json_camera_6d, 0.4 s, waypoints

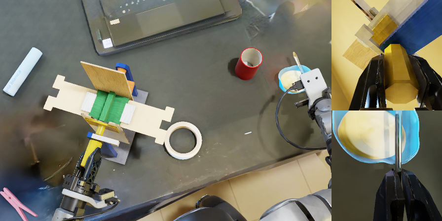R 392 -43 1010, 11 -32 94, 90 -37 -23, 5. L -157 89 818, 30 -91 27, -66 0 75, 26. Camera 979, 0 -30 -95
{"right": {"position": [0.392, -0.043, 1.010], "rotation": [-0.424, -0.870, -0.251, 0.899, -0.371, -0.232], "gripper": 0.005}, "left": {"position": [-0.157, 0.089, 0.818], "rotation": [0.690, 0.407, 0.599, -0.657, 0.003, 0.754], "gripper": 0.026}}

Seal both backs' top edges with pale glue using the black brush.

{"right": {"position": [0.395, -0.046, 0.994], "rotation": [-0.431, -0.870, -0.239, 0.894, -0.376, -0.243], "gripper": 0.000}, "left": {"position": [-0.159, 0.090, 0.818], "rotation": [0.686, 0.404, 0.605, -0.665, 0.010, 0.747], "gripper": 0.000}}
